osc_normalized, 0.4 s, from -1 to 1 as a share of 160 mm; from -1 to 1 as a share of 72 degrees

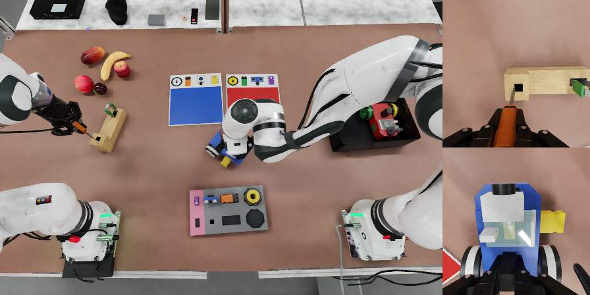R 298 14 72, 14 14 -98, -79 61 -2, 19. L 307 547 193, -3 -9 -100, 97 -26 -1, 21. Camera -56 18 936, 36 1 -93, 0 -100 -2

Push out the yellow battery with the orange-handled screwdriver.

[0.001, 0.002, -0.001, -0.004, -0.003, 0.001, 1.00, -0.001, -0.002, 0.006, 0.002, -0.001, -0.001, 0.99]
